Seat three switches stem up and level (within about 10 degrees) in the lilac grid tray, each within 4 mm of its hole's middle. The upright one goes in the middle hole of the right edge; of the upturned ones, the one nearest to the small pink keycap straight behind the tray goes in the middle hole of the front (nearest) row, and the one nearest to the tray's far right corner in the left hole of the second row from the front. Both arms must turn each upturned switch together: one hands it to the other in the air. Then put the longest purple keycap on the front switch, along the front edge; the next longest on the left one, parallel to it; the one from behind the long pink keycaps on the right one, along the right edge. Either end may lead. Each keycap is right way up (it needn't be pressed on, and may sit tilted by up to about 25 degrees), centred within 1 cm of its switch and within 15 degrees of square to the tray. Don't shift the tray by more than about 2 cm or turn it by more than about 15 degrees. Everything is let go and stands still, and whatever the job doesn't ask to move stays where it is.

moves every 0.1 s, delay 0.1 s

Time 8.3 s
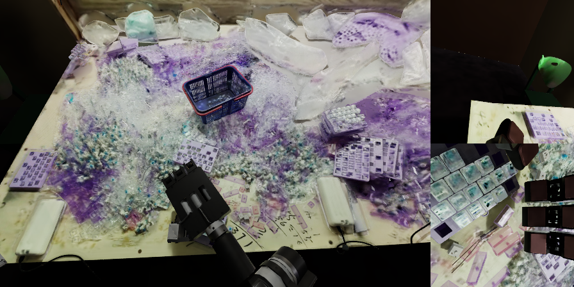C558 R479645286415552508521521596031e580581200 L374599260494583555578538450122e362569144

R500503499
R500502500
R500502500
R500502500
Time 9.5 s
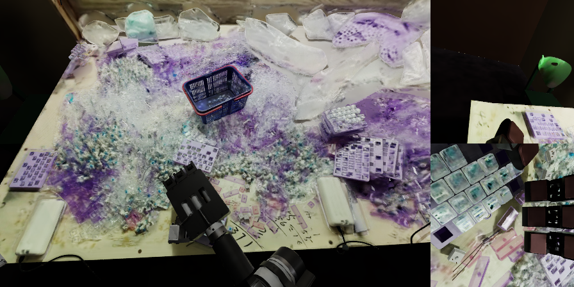C558 R479648285415552508521521596031e579580202 L374599260494583555578538450122e362569144

R500501500
R500502500
hold
hold
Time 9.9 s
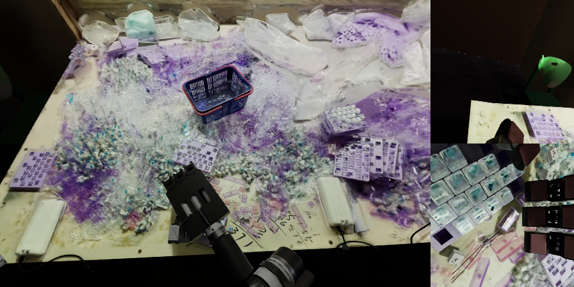C558 R479649285415552508521521596031e578580202 L374599260494583555578538450122e362569144

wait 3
R501499497
R501499495
R501499494
R502499494
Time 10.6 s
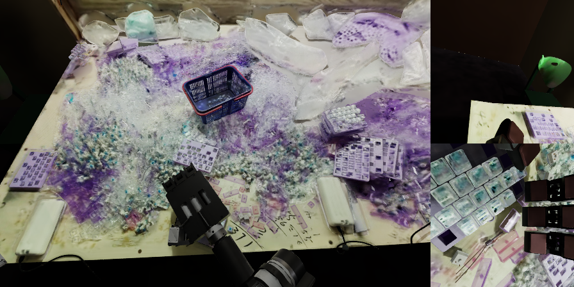C558 R479648284415552508521521596031e579580201 L374599260494583555578538450122e362569144

R499500494500497500500
R495500493500494500500
R495500494500494500500
R495500495500495500500
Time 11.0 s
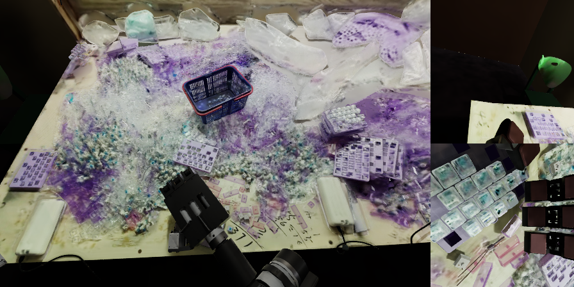C558 R478648281415552503516521597031e582582201 L374599260494583555578538450122e362569144

R494499495500495500500
R494499494500494500500
R495500495501494500500
R495500495501495500500
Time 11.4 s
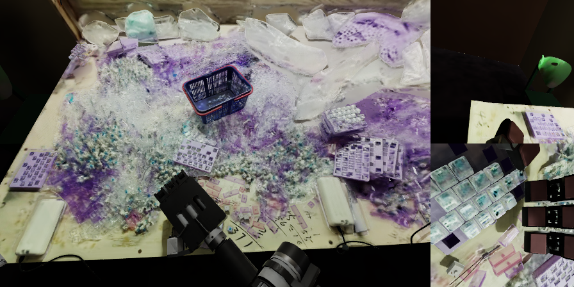C558 R475648278415552495507521597031e585583203 L374599260494583555578538450122e362569144

R497500497500497500500
R498500498500497500500
R496500496500496500500
R496500497500496500500
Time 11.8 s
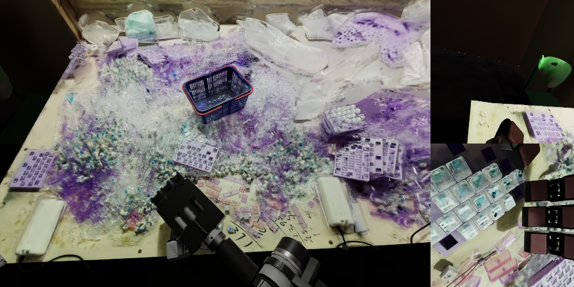C558 R473648276415552490501521598031e587583206 L374599260494583555578538450122e362569144

R499498500
R502496503e500500496
R501495502e500500494
R501494502
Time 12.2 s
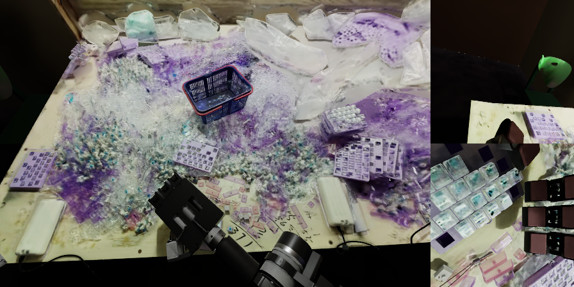C558 R473647276415552487498521598031e588583206 L374599260494583555578538450122e362569144

R500493501
R500493500
R500493500
R501493501
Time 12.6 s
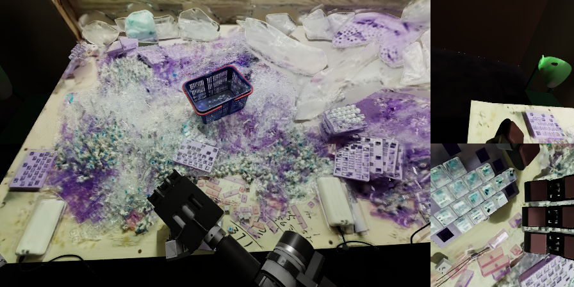C558 R473644277415552488499521598031e589584205 L374599260494583555578538450122e362569144

R501496500
hold
hold
hold
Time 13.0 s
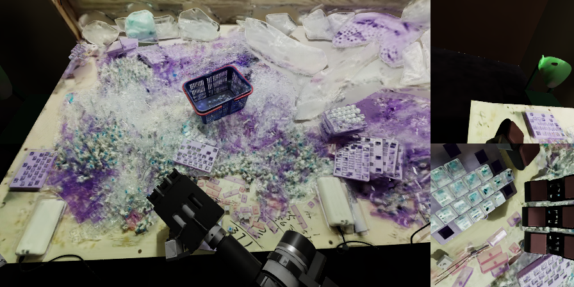C558 R473643277415552488499521598031e590584204 L374599260494583555578538450122e362569144

hold
R505500498
R511500495500501500500
R513500494
R512501494
R511501495
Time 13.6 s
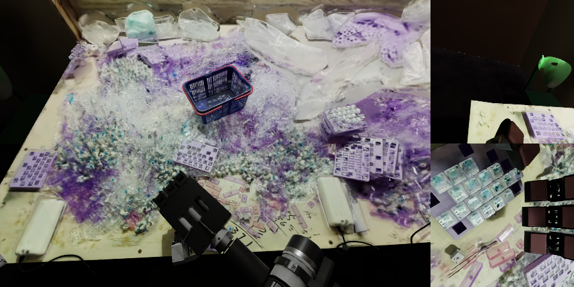C558 R477643275415552488499521598031e594585202 L374599260494583555578538450122e362569144

R510501495
R508500496
R507500497
R507501497
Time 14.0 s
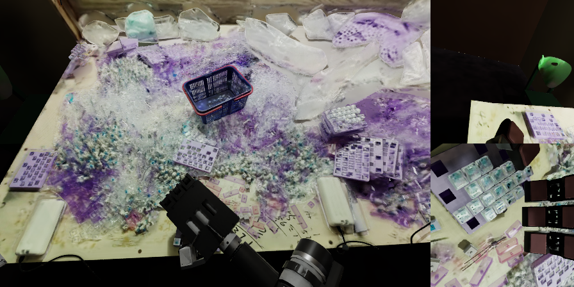C558 R481643273415552488499521598031e598586200 L374599260494583555578538450122e362569144

R507501497500501500500
R506500497
R505500497
R505500498
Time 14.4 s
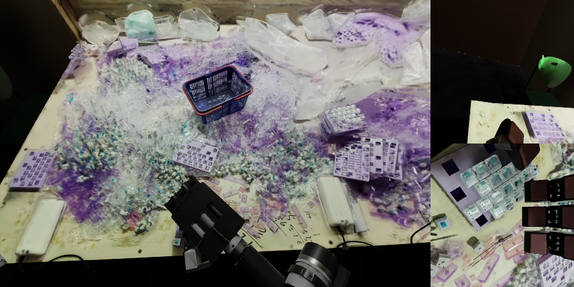C558 R484643272415552489500521598031e600586198 L374599260494583555578538450122e362569144

R504500498
R504501498
R504501498
R503500498
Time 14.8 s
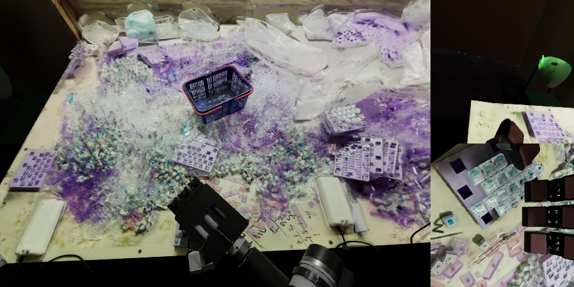C558 R486643271415552489500521598031e602586197 L374599260494583555578538450122e362569144

R502500498
R503500499
R503500499
R502500499
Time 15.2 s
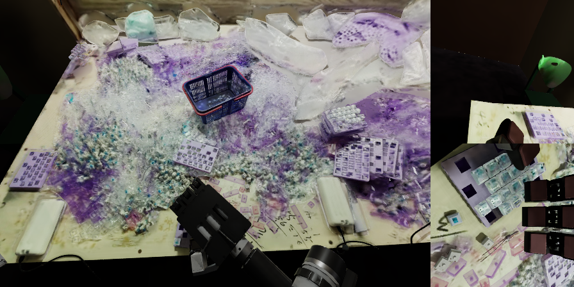C558 R487643271415552489500521598031e603587196 L374599260494583555578538450122e362569144

R502500499
R502500499
R502500499
R502500499
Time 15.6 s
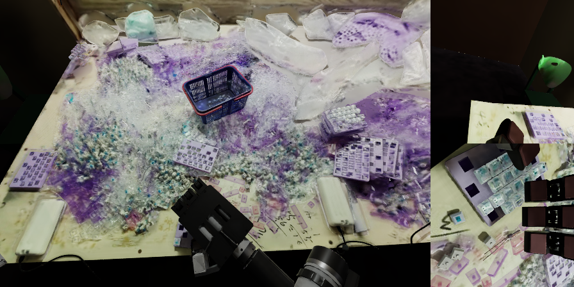C558 R488643270415552489500521598031e604587196 L374599260494583555578538450122e362569144

R502500499e499500495
R502500498e499500494
R502500499
R502501499
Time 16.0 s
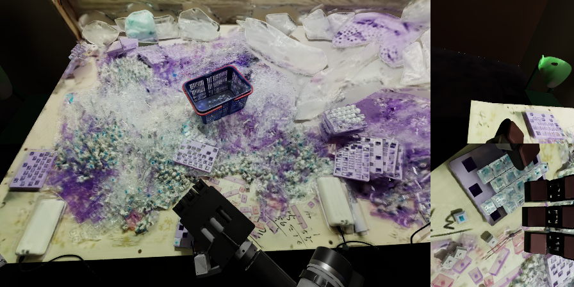C558 R489643270415552489500521598031e605587194 L374599260494583555578538450122e362569144

hold
hold
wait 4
R500502500
hold
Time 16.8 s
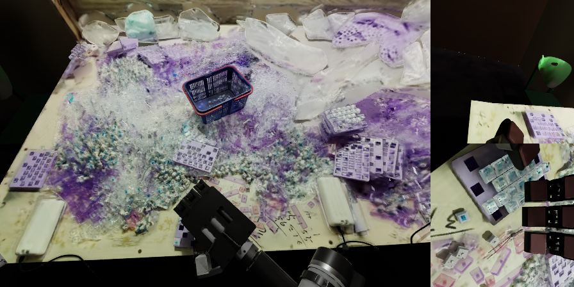C558 R490643270415552489500521598031e605587194 L374599260494583555578538450122e362569144

R500501500
R500502500
R500502500
R500502500
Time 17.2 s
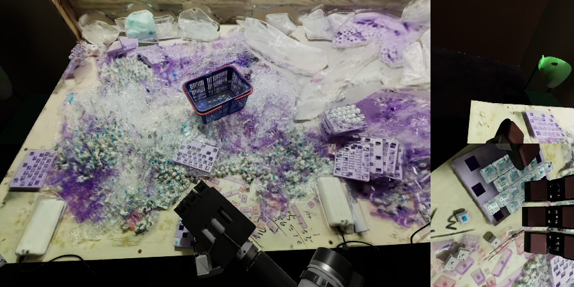C558 R490644269415552489500521598031e605587194 L374599260494583555578538450122e362569144

hold
R500501500
R500502500
R500502501
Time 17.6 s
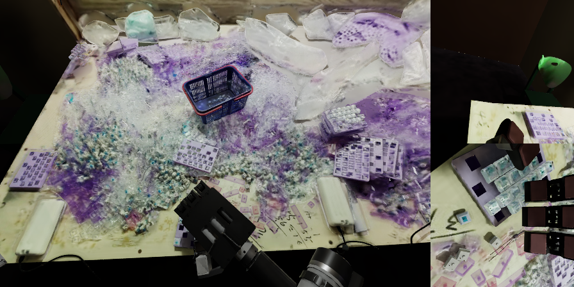C558 R490645269415552489500521598031e605587194 L374599260494583555578538450122e362569144

R500502501
hold
hold
hold
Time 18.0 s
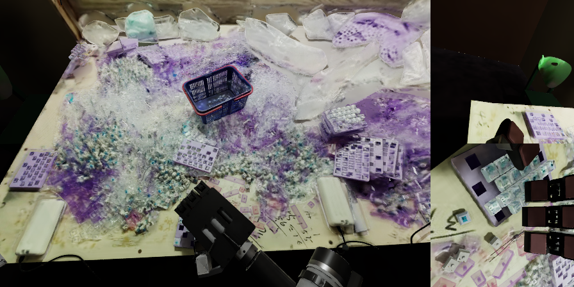C558 R490645270415551489500521598031e604587195 L374599260494583555578538450122e362569144

hold
hold
hold
R500501500
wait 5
R500501500
hold
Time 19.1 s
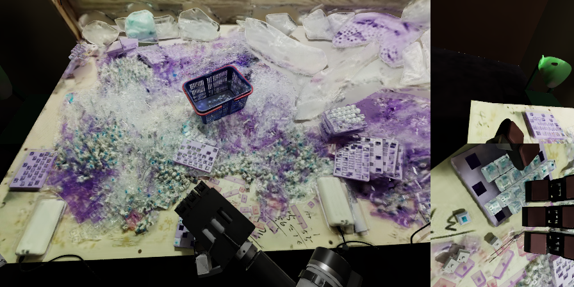C558 R490645270415552489500521598031e604587195 L374599260494583555578538450122e362569144

hold
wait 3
R500501500
hold
hold
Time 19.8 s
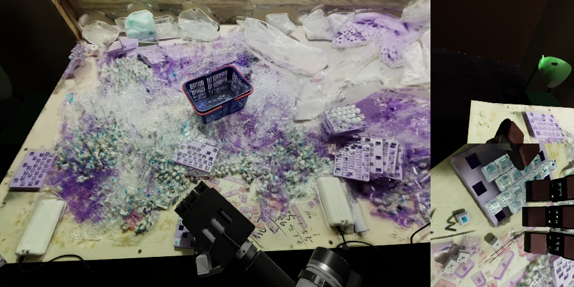C558 R490646270415551489500521598031e604587195 L374599260494583555578538450122e362569144

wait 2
R500501503
R501501507
R501500507
R500500506
